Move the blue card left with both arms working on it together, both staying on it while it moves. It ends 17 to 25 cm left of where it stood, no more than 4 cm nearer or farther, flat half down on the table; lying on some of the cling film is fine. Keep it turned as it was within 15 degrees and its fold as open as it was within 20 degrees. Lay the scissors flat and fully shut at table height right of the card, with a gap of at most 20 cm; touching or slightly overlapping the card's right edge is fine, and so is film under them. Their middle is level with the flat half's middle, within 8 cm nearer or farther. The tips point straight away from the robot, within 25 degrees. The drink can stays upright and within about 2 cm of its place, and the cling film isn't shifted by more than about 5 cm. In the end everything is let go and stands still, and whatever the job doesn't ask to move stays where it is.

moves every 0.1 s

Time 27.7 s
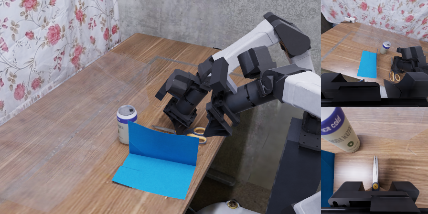C535 R516681468454587518536499593021 L530634419423558526520484597061

R504503499
R504503499
R504503499
R504503499
R504503498
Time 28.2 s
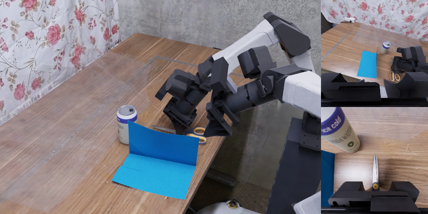C535 R516681468454587518536500593021 L530634419423558526520484597061

R505503499
R505503499
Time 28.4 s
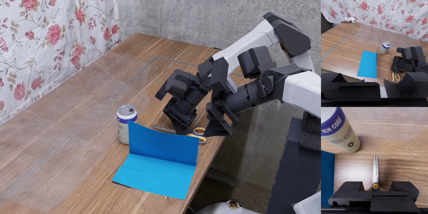C535 R516681468454587518536500593020 L530634419423558526520484597061

R505503499
R505503499500500499527
R505503499500500499527
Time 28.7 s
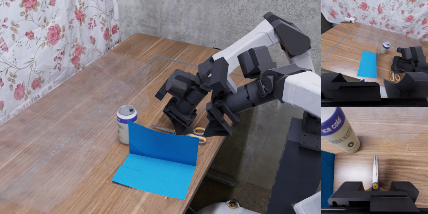C535 R516681469454586520537498593031 L530634419423558526520484597061

R505503499500500499525
R502504492497498500505
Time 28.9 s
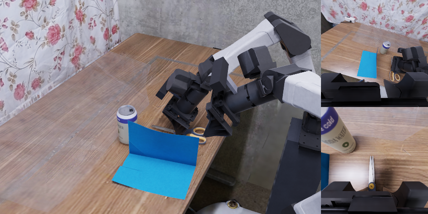C535 R517681471455586523538495592047 L530634419423558526520484597061

R501504489496497500500
R501504489496497500500
R501504489496498500500
R503490489496498500500
R505477488496498500500
R514461486496498500500
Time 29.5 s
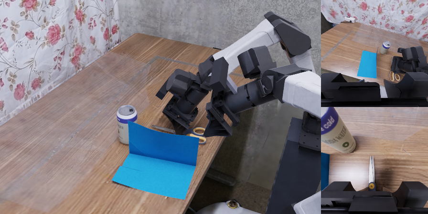C535 R518681470456587523538495592046 L530634419423558526520484597061

R523445483496497500500
R532434481496497501500
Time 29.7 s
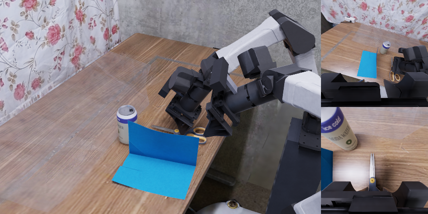C535 R521675468456587522537495593046 L530634419423558526520484597061

R539432481496498503500
R544446482496499501500
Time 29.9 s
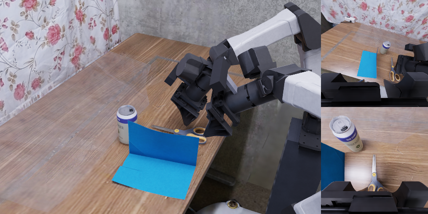C535 R524664466452585520536498593046 L530634419423558526520484597061

R549463484497499497500
R539482490498500495500
